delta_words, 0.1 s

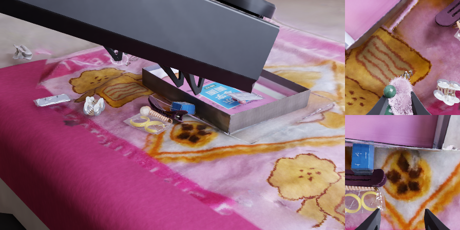R 30 378 879, 15 98 15, 68 1 -73, 44. L -119 382 1061, 18 98 -2, -8 0 -100, 22. Camera 491, 0 45 89, 100 0 0

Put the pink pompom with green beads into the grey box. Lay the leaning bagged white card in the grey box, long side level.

R left 2 down 2 near 2 tipaway 0 close 1 L right 35 down 2 away 19 ccw 2 close 3
